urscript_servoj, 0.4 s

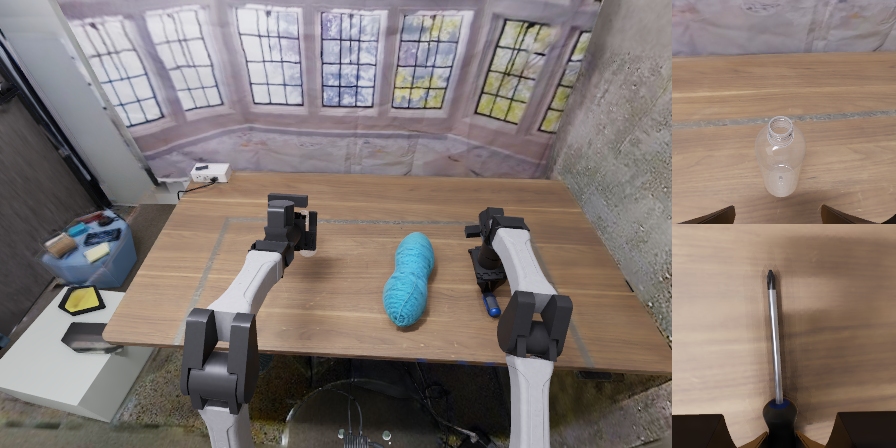R joints -5 149 142 -74 8 -6, 486 -325 26, 14 -16 -98, 0 -99 16, 21. L joints -4 112 89 -8 0 0, 554 208 153, 86 -7 -50, -7 -100 1, 74. Camera -46 61 842, 69 5 -72, 5 -100 -2
servoj([-0.0890, 2.6032, 2.4827, -1.2951, 0.1471, -0.1123]) # right
rq_move(183) # right
servoj([-0.0780, 1.9504, 1.5543, -0.1319, -0.0010, -0.0077]) # left
rq_move(1) # left

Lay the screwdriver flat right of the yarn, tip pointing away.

servoj([-0.0962, 2.6059, 2.4676, -1.2309, 0.1435, -0.1098]) # right
rq_move(100) # right
servoj([-0.0775, 2.0513, 1.6442, -0.1225, 0.0003, -0.0043]) # left
